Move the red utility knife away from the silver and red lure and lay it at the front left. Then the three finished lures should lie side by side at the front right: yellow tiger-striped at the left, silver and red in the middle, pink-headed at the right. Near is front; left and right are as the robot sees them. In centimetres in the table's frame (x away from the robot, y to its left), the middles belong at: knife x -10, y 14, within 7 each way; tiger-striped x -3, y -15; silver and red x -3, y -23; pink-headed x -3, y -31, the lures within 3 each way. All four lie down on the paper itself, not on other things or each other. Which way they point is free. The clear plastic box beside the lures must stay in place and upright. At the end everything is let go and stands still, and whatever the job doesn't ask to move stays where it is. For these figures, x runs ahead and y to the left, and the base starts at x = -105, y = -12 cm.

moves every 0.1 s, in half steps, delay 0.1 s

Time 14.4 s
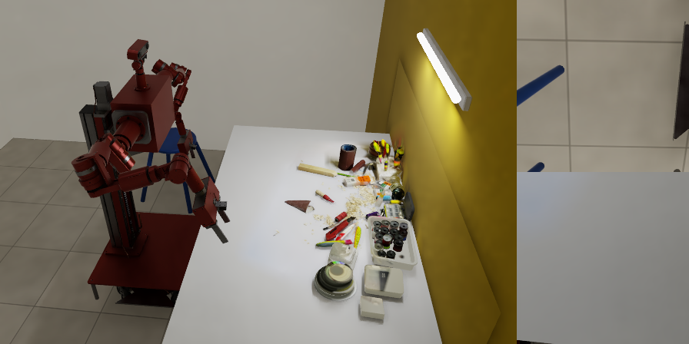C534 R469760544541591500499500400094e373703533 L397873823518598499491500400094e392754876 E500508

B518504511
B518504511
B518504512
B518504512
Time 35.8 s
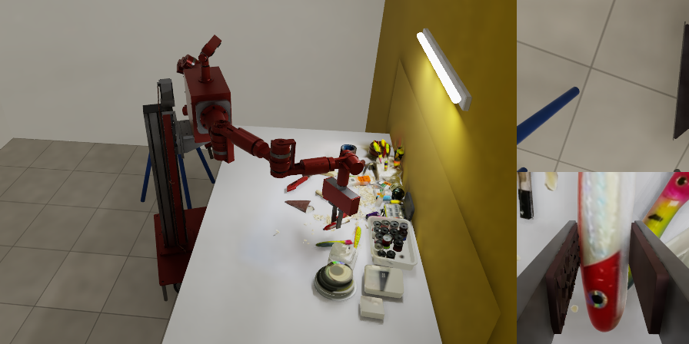C534 R568800593497600494546496411023e510715572 L423873846517598504523500403094e401754894 E476539

R444516484500536498490e455500466
R437518488500540498490e450500465
R433516492500540498490e449500467
R432516497502540500490e447500469
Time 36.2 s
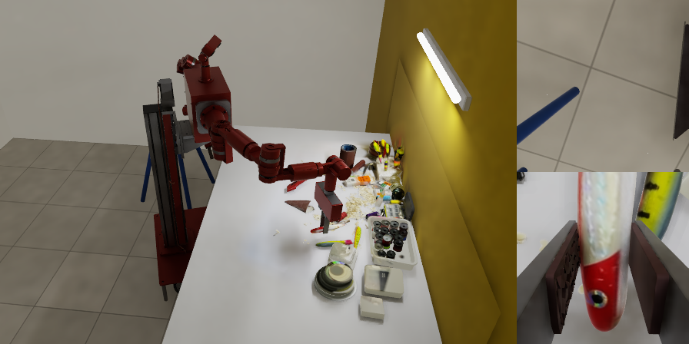C534 R557803591497600495521496402023e501715565 L423873846517598504523500403094e401754894 E476539

R429516499502540500490e446500472
R429514503502538500490e446500474
R430514507502536502490e449500477
R435512510504534501490e452500481
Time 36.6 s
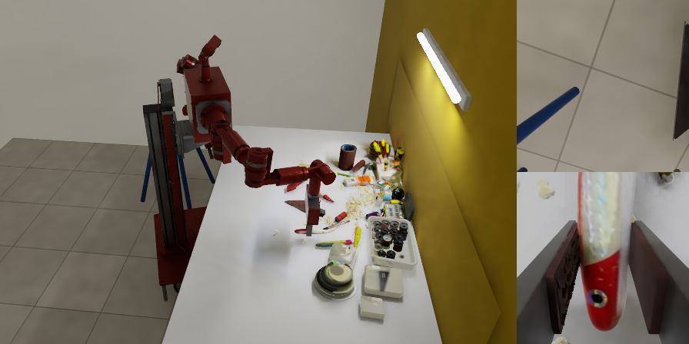C534 R542806592496600498491497400023e490715560 L423873846517598504523500403094e401754894 E476539

R439508512504530501490e456498484
R447506510502526502490e463498489
R459504510502520502490e472500491
R469502508502514502490e478500494
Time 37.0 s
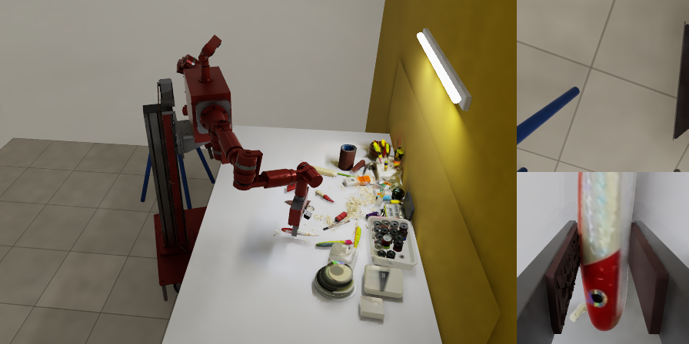C534 R530808594494600501470499405023e481715556 L423873846517598504523500403094e401754894 E476539

R481502506500508500490e487500496
R493500503e496500499
hold
hold
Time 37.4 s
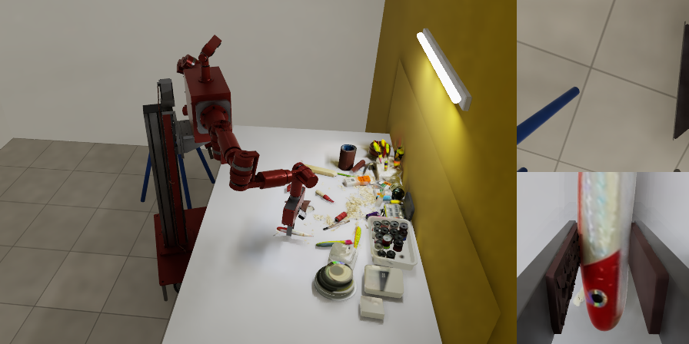C534 R526809596494600502465500406023e479715556 L423873846517598504523500403094e401754894 E476539

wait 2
R500508498
R500518500
R500522500
R500522500
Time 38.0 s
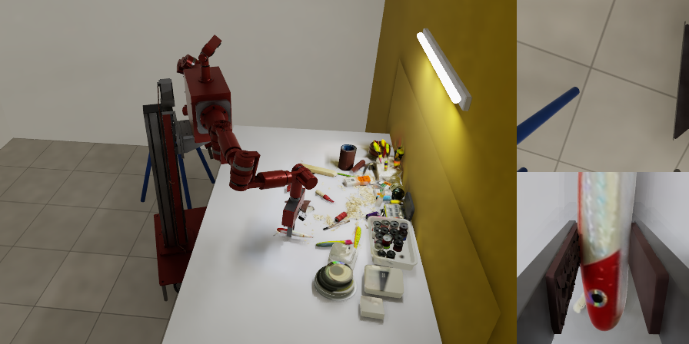C534 R526811596494600502465500406023e479715556 L423873846517598504523500403094e401754894 E476539

R500514500
R500508500
R500504500500500502519
R498500500500500502519
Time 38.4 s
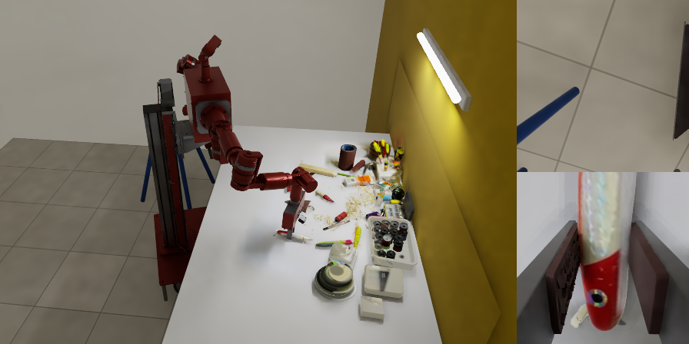C534 R526814595494600502465500406028e480715556 L423873846517598504523500403094e401754894 E476539

R500500500500500500509
hold
hold
hold
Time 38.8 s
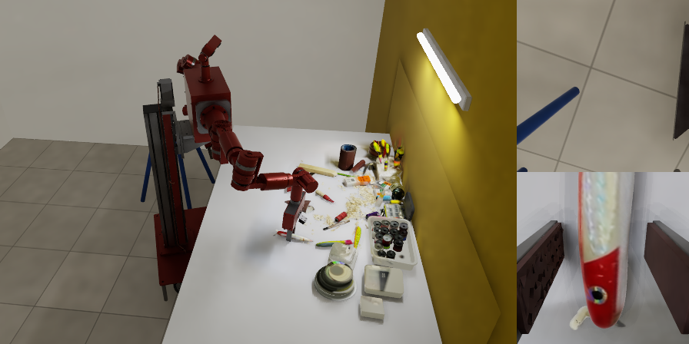C534 R526814595494600502465500406042e480715556 L423873846517598504523500403094e401754894 E476539

R500484500
R500468500
R500448500
R500432500
R521438492502484500495
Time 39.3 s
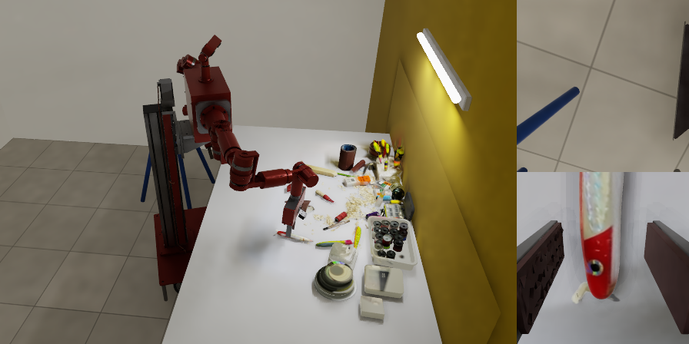C534 R526804595493600502465499406042e479715556 L423873846517598504523500403094e401754894 E476539

R538446485502468502495
R525470491500482502500
R508492500
hold
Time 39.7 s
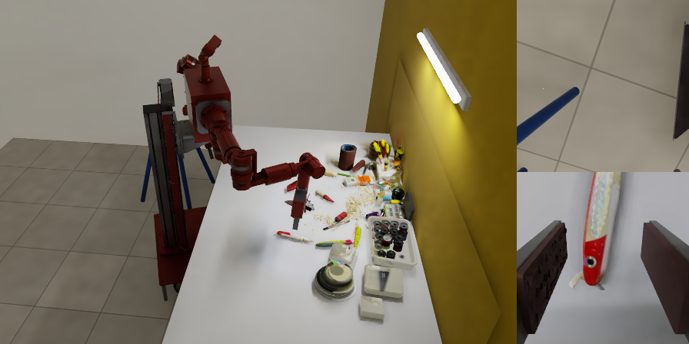C534 R531797593493600502478500402038e481715556 L423873846517598504523500403094e401754894 E476539

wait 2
R507500497500498500500e502500502
R524502489500492500500e515498505
R547506479500486500500e532498510
R564508473500480500500e546500516
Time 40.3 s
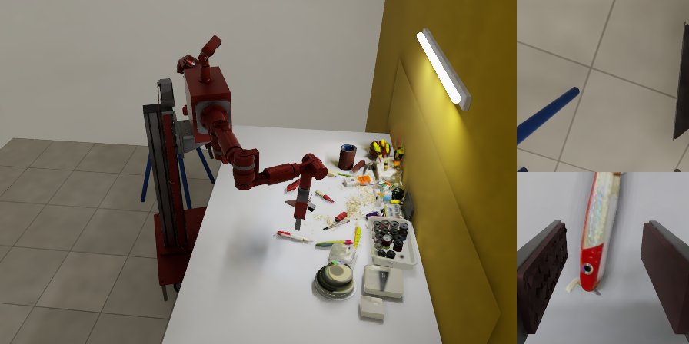C534 R534798591492600502482500402038e483715557 L423873846517598504523500403094e401754894 E476539

R570512472498476500500e555502520
R574516469498476502500e558504525
R566516473500476502500e556506526
R557516477500480502500e545506524
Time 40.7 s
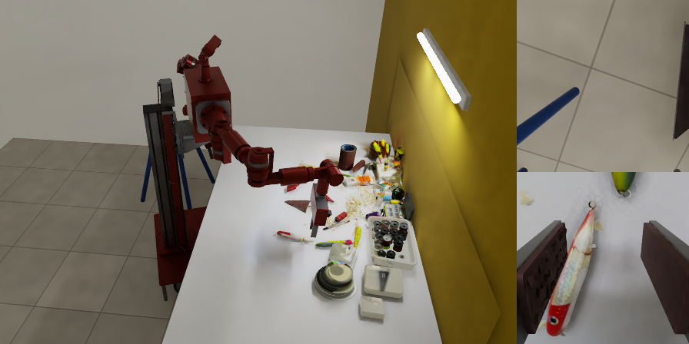C534 R551801584490600499502499400038e495716562 L423873846517598504523500403094e401754894 E476539

R542514484500484502500e537506521
R525508491500490502500e523504512
R508504498e509502504
hold
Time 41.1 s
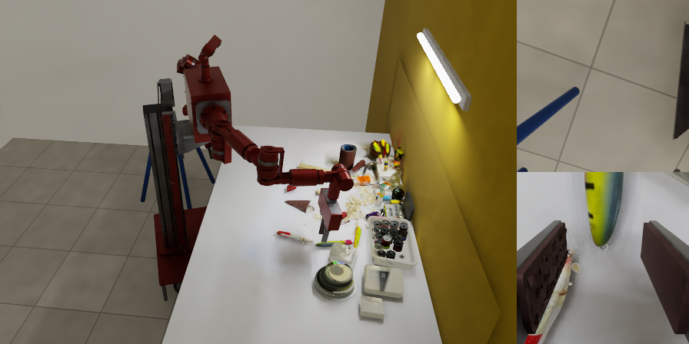C534 R557803582489599499510500401038e501717565 L423873846517598504523500403094e401754894 E476539

hold
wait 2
R502510500
R502522500
R500528502
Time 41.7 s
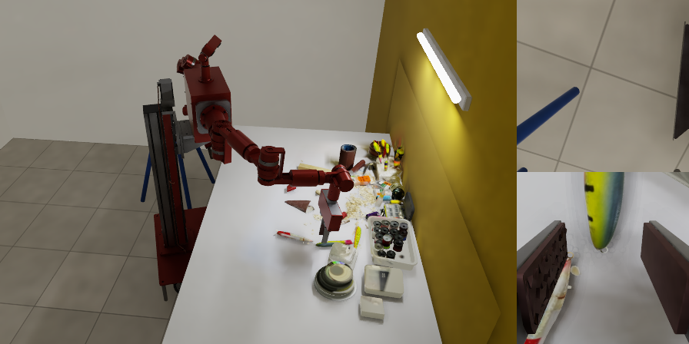C534 R557805582489599499510500401038e502717565 L423873846517598504523500403094e401754894 E476539

R500520502
R500518502
R500524502
R500522500
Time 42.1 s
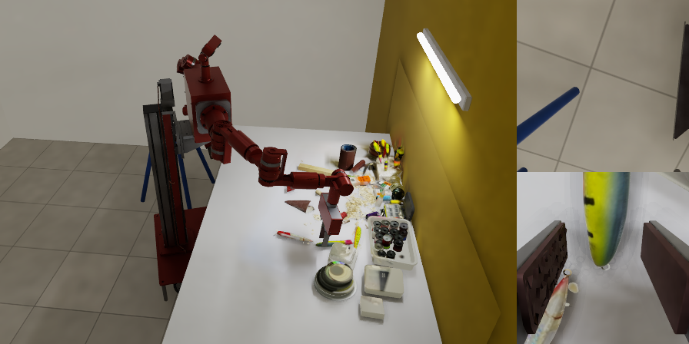C534 R557810582490599499510500401038e502719566 L423873846517598504523500403094e401754894 E476539

R500518500
R500518500
R500510500500500500472
R500502500500500500472
